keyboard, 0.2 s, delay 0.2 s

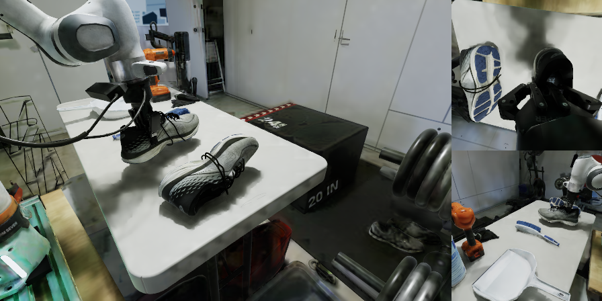R -220 311 591, 11 99 -8, -71 13 69, 22. Camera 403, -1 51 86, 100 3 0

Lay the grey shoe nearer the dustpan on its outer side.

> f1 x22
